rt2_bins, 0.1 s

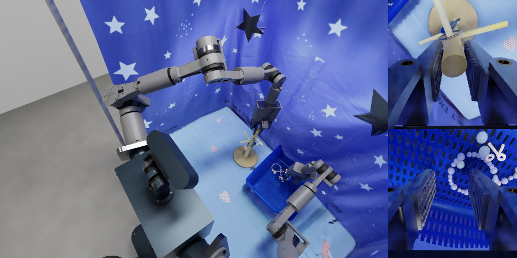R 600 -127 47, 23 15 -96, -48 88 2, 30. L 501 108 268, 0 1 -100, -84 54 1, 19. Camera -81 -212 1117, 32 48 -82, 83 -56 0

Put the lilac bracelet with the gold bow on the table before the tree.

0 128 129 121 128 129 128 155 128 128 128 128 128 128 214
